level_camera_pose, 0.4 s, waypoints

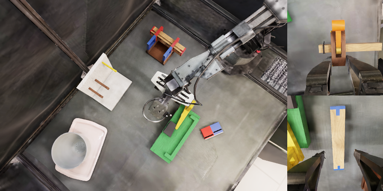R 95 693 136, -1 100 -1, -80 0 60, 51. L 138 640 -267, 3 100 5, 67 1 -74, 24. Camera 766, 0 98 18, 100 0 0
R524673284499600499420500560051 L535660183503600505567501426024

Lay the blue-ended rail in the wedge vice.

R524684284499600499420500560051 L535660183503600505567501426000
